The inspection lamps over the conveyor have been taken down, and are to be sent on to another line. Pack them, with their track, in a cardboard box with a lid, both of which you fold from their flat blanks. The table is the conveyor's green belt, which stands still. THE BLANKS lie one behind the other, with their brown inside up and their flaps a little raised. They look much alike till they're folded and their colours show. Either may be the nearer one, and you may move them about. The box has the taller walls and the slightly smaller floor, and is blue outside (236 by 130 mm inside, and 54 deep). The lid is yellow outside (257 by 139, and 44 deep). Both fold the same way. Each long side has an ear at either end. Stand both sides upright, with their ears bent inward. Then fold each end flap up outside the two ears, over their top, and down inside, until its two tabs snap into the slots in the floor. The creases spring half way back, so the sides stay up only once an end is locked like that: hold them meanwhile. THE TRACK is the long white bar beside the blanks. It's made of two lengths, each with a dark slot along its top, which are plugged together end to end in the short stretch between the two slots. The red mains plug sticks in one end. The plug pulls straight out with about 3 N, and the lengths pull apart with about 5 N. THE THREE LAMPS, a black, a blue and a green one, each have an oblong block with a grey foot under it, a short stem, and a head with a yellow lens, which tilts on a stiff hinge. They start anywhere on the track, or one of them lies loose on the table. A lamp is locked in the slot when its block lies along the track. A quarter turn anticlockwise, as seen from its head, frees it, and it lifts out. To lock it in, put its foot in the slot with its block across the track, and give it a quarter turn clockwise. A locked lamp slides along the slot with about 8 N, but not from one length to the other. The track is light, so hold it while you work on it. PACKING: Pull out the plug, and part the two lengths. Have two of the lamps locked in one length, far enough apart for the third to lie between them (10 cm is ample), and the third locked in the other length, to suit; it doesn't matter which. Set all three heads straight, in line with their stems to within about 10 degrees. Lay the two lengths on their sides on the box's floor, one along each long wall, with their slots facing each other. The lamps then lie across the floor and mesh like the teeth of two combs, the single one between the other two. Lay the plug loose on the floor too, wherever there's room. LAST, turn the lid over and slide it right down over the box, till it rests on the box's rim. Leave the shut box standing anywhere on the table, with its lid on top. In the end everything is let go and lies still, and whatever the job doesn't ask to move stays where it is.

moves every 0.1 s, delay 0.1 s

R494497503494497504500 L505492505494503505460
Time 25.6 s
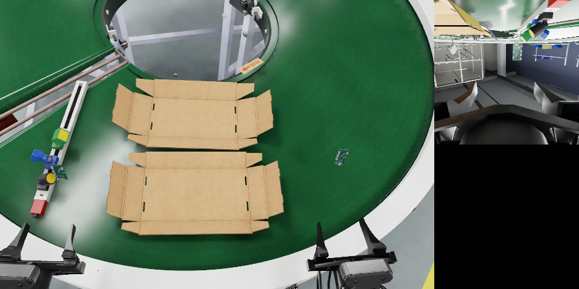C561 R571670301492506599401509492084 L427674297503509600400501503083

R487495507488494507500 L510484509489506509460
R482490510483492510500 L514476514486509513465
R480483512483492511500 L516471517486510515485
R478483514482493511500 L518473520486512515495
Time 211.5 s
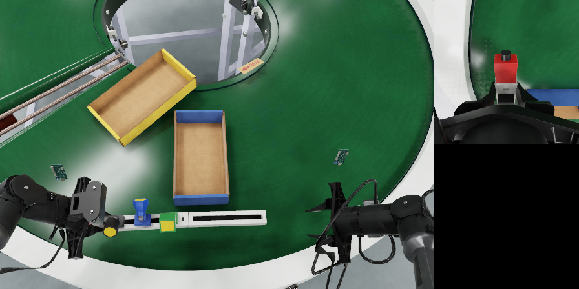C561 R563692307444581518496475597049 L452695304549587503495500600028

R484500500494502514500 L523527492493500496490
R484500500494502514500 L520531492493499497490
R485500500494502514500 L516524492494500497490
R485500500494502514500 L513517494495500496490
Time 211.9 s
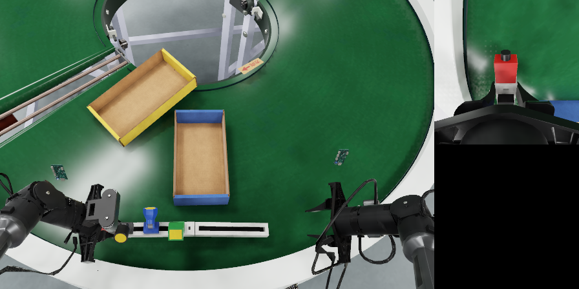C561 R563692307444581518496475597049 L453706304545590502496500600028

R484499500494502514500 L512512493495500495490
R484499500494502514500 L513510492494500494490
R485500500494502514500 L513510491493500493490
R485500500494502514500 L513510490493500493490
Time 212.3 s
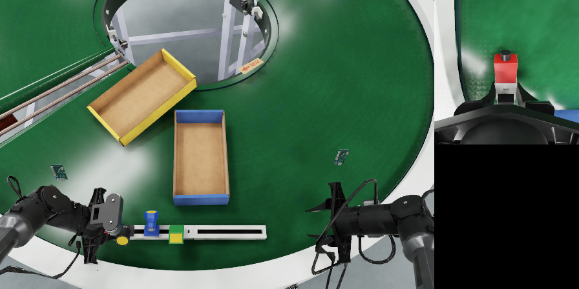C561 R563692307444581518496475597049 L453709304543590502497499600028

R484500500494502514500 L514505490493499493523
R484500500494502514500 L513503490493499494523
R487499501495502513500 L510502492494499495518
R490498502496501511500 L509502493495500496500
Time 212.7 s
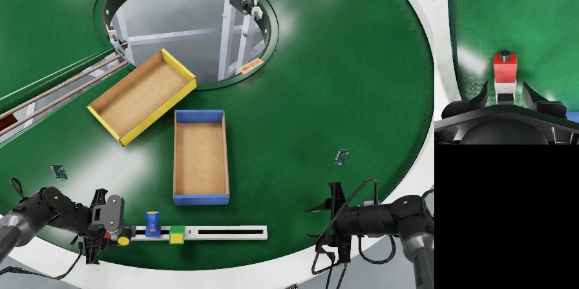C561 R563692307444581518496475597049 L453710305544590503497498600049

R491498503497501510500 L504494493495500496500
R492497503497501509500 L500488493495500497500
R492498503497501509500 L499483493495500497500
R490499502497501510500 L502486493495500495500
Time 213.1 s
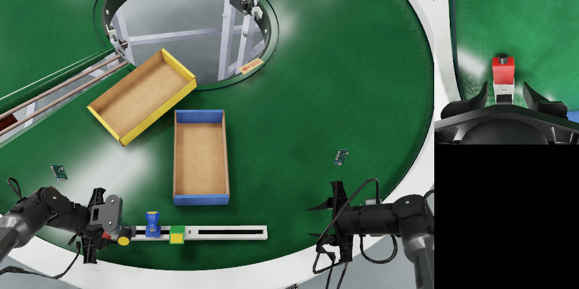C561 R564691307446582520495473596049 L451709305542591504498496600049

R490500502496501510500 L504487493494500495500
R490500502496501510500 L504488493494500495500
R490500502496501510500 L504487494495500495500
R489500502496501510500 L504488494495500495500
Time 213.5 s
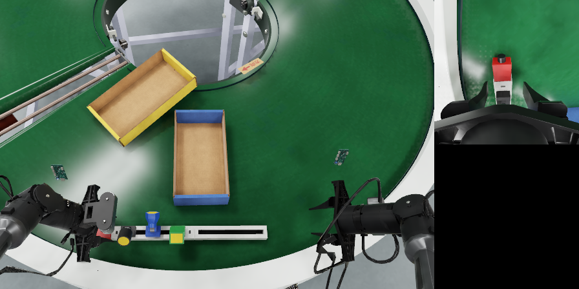C561 R565691308448583521494472596049 L449705305541591505498495600049

R490501503496502510500 L505489493494500495500
R490501503496502510500 L505489493494499495500
R489501503496502510500 L505489493494499494500
R489501502496502511500 L507491493494499494500
